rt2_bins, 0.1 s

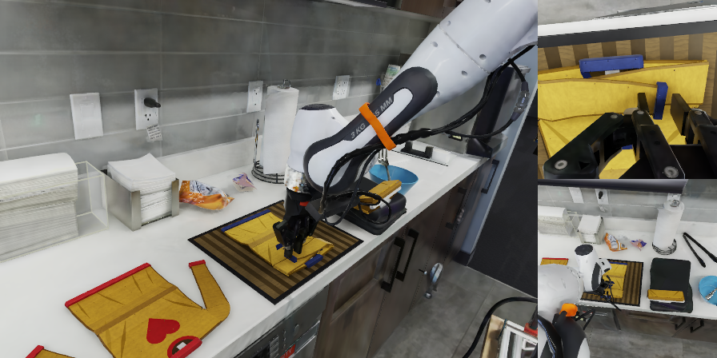R 529 -5 40, 0 0 -100, 20 98 0, 28. Camera 181 638 538, 52 -75 -41, -79 -60 11

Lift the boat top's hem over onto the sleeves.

0 128 128 128 128 128 128 176
